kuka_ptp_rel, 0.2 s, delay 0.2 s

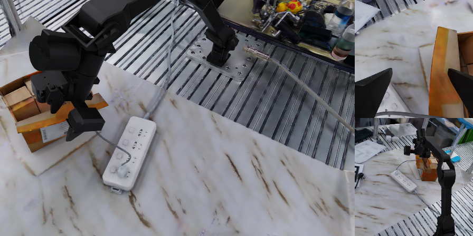R joints -15 129 120 -50 3 10, 539 -160 156, 48 -19 -85, -44 -90 -4, 85. Camera 762 200 690, -56 -23 -80, -49 87 9

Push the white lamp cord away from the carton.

PTP_REL {A1 -3.49, A2 0.13, A3 1.71, A4 -2.01, A5 -0.58, A6 -2.84}
GRIP(85.6)
